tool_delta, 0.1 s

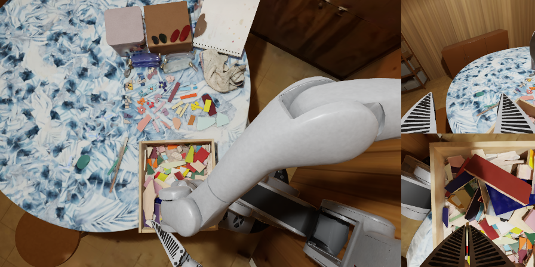R -26 820 -90, 8 100 4, -100 8 -6, 4. L -148 561 -208, -83 37 42, 53 30 79, 119. Camera 954, 0 99 12, 100 0 0

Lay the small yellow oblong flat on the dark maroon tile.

R497501499501501502496
